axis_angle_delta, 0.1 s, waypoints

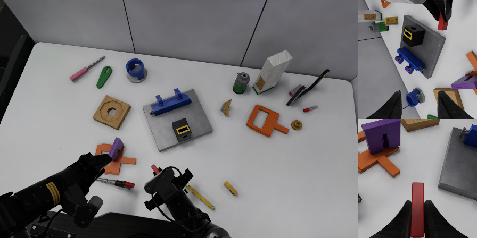R 241 34 93, 59 53 -61, 72 -68 11, 11. L 213 152 244, 63 -41 -66, -50 44 -75, 35. Camera 101 -46 870, 38 6 -92, 16 -99 0

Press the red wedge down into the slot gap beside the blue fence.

right position: 1.3 -1.1 4.1; rotation: 0.06 -0.99 0.10 9.7; gripper: 0.0
left position: 0.5 -1.0 0.5; rotation: -0.62 0.53 0.58 8.9; gripper: 3.5
